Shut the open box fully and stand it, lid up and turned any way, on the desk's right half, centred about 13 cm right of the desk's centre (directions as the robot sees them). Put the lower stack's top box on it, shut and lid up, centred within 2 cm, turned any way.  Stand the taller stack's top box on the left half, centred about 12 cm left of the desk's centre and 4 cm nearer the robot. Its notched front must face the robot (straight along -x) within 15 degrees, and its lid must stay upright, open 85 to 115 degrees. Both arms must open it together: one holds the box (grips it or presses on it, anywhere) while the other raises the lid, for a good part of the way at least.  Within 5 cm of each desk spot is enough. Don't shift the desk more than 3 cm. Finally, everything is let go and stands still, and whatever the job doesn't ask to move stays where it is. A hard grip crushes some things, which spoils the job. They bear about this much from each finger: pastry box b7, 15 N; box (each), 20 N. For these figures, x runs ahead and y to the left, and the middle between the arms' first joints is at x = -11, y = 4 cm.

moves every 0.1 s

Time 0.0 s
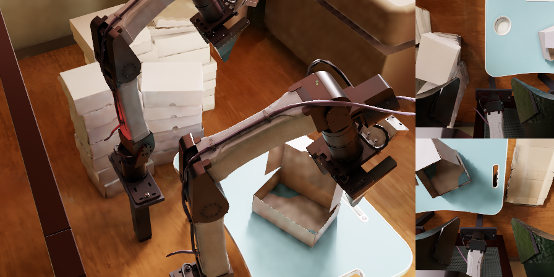C544 R566694421540589520545500411087 L507692535542588522547500411087

R504501514500498500492
R508501529499496501492
R513501541499494501495
R512499531499497500500
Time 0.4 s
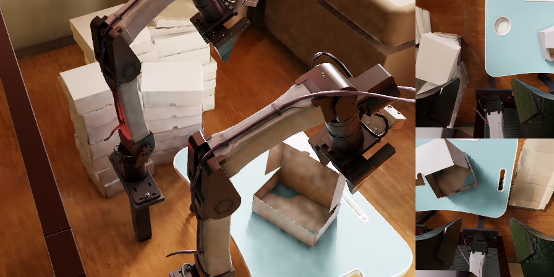C544 R567695430536591523552501414080 L507692535542588522547500411087

R511499528499499499491
R511498530499499498491
R513499539499496498494
R510500529
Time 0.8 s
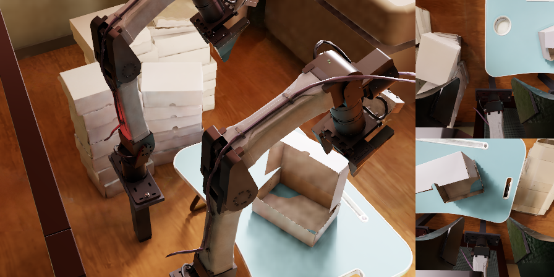C544 R570696441534591524556501417072 L507692535542588522547500411087

R511503528499498500490
R511503530499497499490
R512504539499495499493
R507505529498496500500
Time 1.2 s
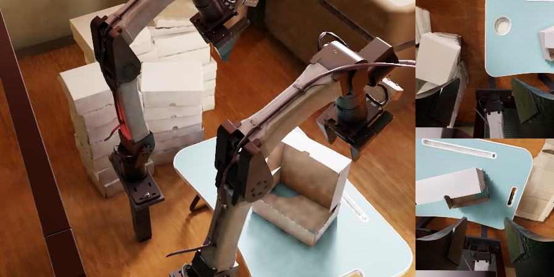C544 R574698452532591525561500421062 L507692535542588522547500411087

R508508528498496501488
R507509528498496501489
R508511536497494501493
R503511526497495502500
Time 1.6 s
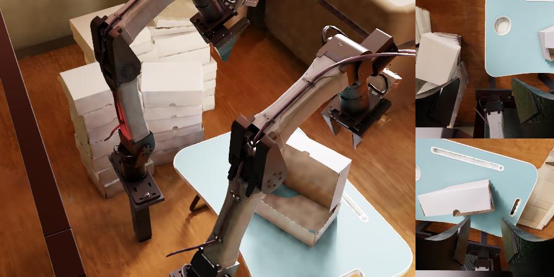C544 R578701463531591528566500425051 L507692535542588522547500411087

R500516524496494503486
R498518522495493503486
R500520531496491503491
R498518523496492503500
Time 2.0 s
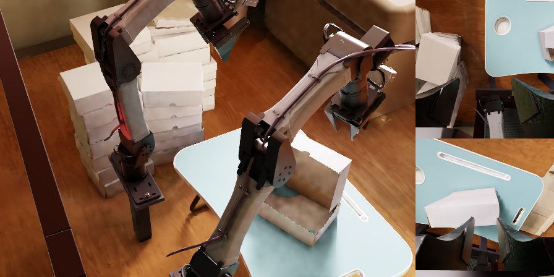C544 R580707473528592529571500430037 L507692535542588522547500411087

R495525519495492504487
R493528516495491503487
R493534522496489503492
R495542524498491502495
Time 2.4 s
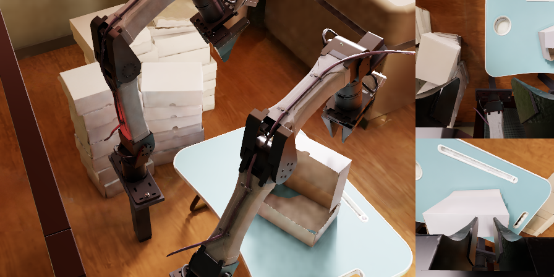C544 R578716478522594525576500435024 L507692535542588522547500411087

R499544523500494500495
R501545519501497499500
R503521516504498496500
R499502509506498493500 L505506487496498500485
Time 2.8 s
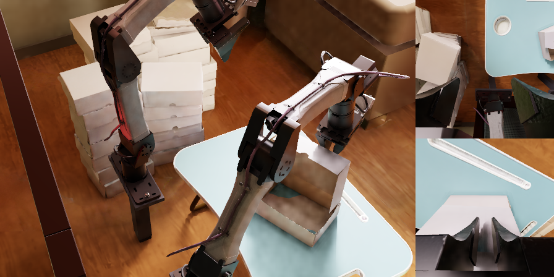C544 R576733481517596521578500437020 L507692535542588522547500412084

R493490500507498493500 L510513474492496501485
R486490490506499495500 L513518463488495501490
R489486493506499495500 L510512470491495500500
R489485491505499495500 L509511471491493499485
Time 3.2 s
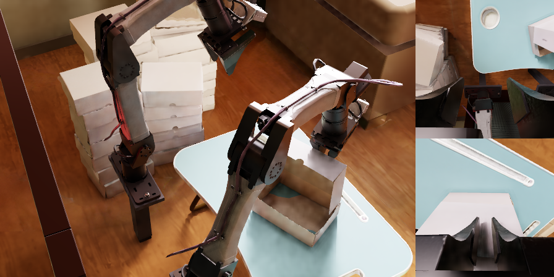C544 R573734477519595523578500437020 L511698526538592513549492413069

R487487487505499496500 L511513468490492498485
R481489480503499497500 L513517462487491499490
R485487484503499497500 L511512470489492498500
R487488486504499496500 L512513470488492497483
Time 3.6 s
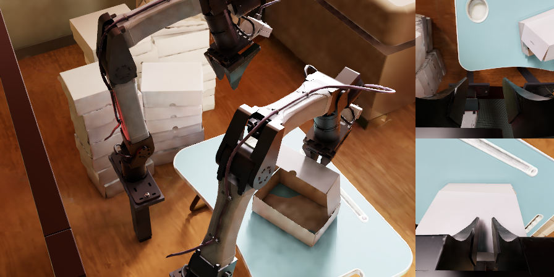C544 R568734472519595524578500437020 L514705517535594507555485417054

R487492486504499496500 L513516467487492497483
R482496481503499497500 L515521461484493497490
R487493486503499497500 L514513468487494496500
R495492487503498500494 L515514469486493496483
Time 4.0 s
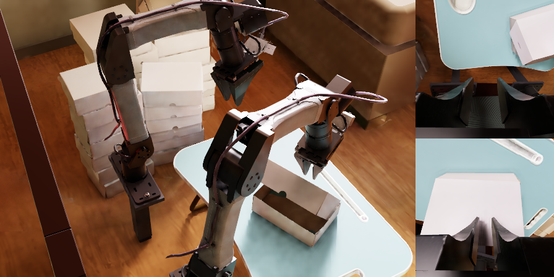C544 R563734467520595524578500438019 L517713509533594498560478423037

R502494487503498503494 L516516468485493495483
R503499482502497507500 L516523463482493497489
R501499484501497507500 L513516470485494496500
R501500484500496512495 L515515471485494496485
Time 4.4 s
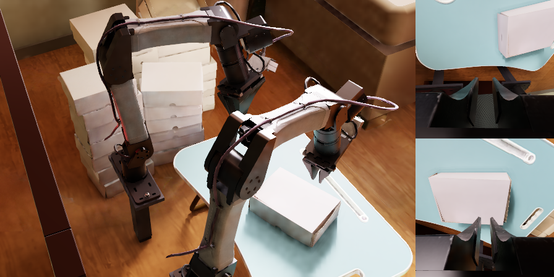C544 R566734462518595526578502437014 L520722501532594489566469431020

R502501484499495516495 L516519471484493496485
R506502481499494520500 L516526467481493497491
R501503484499495517500 L513518473485495497500
R497503484499494518500 L515518476489495494494
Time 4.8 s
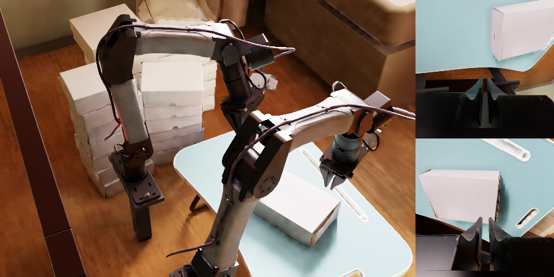C544 R573736458507596525577511437010 L523731495534592480570461440004

R496501485499493520500 L518522476492495491494
R501500484499493521500 L517532474493494491500
R497502484499495519500 L515519480494495490500
R490503484500496519490 L521515485498495487500
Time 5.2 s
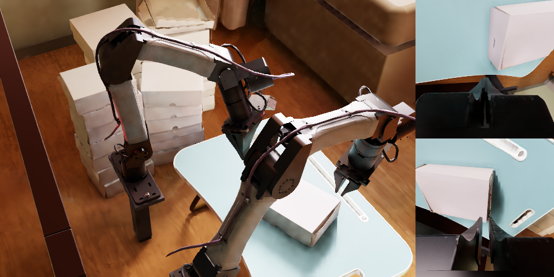C544 R578737454495597525577519439007 L525743489536591478572458445000

R487502486502496519490 L525517489500495484500
R492502488504496519500 L524526487502495484500
R492502489503497517500 L520520493503495487500
R491510489509500515500 L520506498503496488500
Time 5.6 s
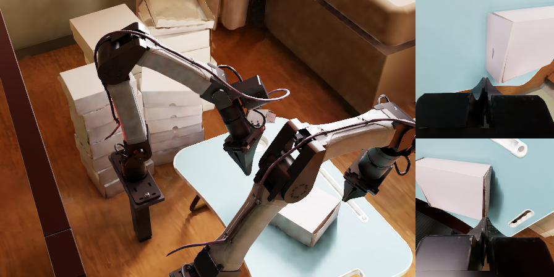C544 R581740451486595527576528441000 L527752485545587480570452447000

R490515490514501513500 L519495502502497490500
R490516492515502512500 L513494501501498493500
R495515497516502508500 L506496500501499496500
R498511504515501504500 L502497499
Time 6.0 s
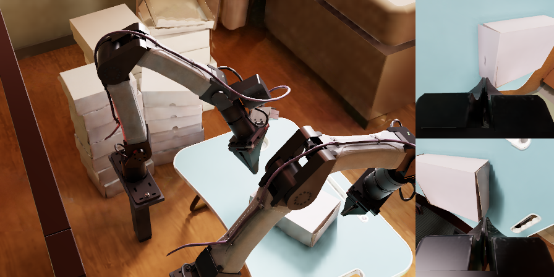C544 R580746446478590537570541441000 L531752486551584482568448448000

R497510506514501503500 L501498499
R497507506513501503500 L500498499
R497504504511501502500 L501497499
R497502503510501502500 L500497499
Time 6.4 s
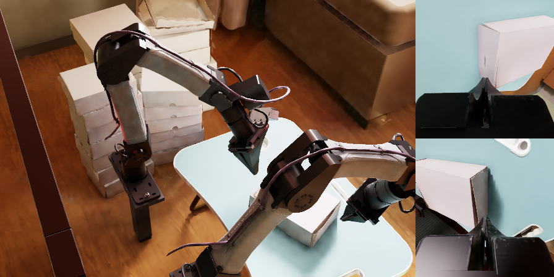C544 R581751446478587544568546443000 L531752485551584482568448448000

R496502504510501503500 L500497500
R496501504510501503500
R495501503509500503500
R494499503507500503500
